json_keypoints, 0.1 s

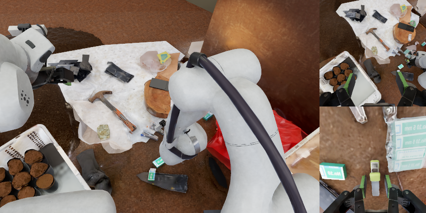R 376 -76 21, -1 0 -100, 65 -76 0, 42. L 347 302 588, 49 -2 -87, 4 -100 5, 88. Camera -111 17 1144, 55 -2 -83, -3 -100 0
{"right": {"points": [376.3, -75.8, 141.1, 355.6, -52.4, 21.1, 395.8, -99.8, 21.0]}, "left": {"points": [288.4, 304.3, 693.0, 349.3, 248.0, 590.9, 344.9, 355.4, 585.8]}}

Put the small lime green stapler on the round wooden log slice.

{"right": {"points": [376.2, -75.9, 141.1, 356.6, -54.1, 21.2, 394.1, -98.5, 21.0]}, "left": {"points": [288.4, 304.3, 693.1, 349.3, 248.0, 591.0, 344.9, 355.4, 585.8]}}
